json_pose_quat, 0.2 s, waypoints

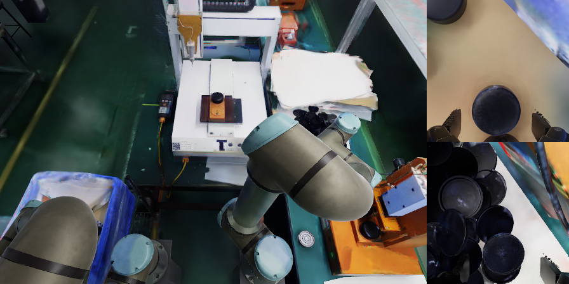R 397 -466 59, 3 0 -100, -81 58 -3, 78. L -40 596 45, 1 0 -100, -64 77 0, 79. Camera -107 -27 993, 54 0 -84, 2 -100 1
{"right": {"position": [0.397, -0.466, 0.059], "rotation": [0.012, -0.458, 0.889, -0.008], "gripper": 0.078}, "left": {"position": [-0.040, 0.596, 0.045], "rotation": [0.002, -0.341, 0.940, -0.001], "gripper": 0.079}}

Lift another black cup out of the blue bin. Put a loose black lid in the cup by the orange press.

{"right": {"position": [0.397, -0.466, 0.045], "rotation": [0.012, -0.459, 0.889, -0.008]}, "left": {"position": [-0.041, 0.595, 0.032], "rotation": [0.002, -0.342, 0.940, -0.002]}}
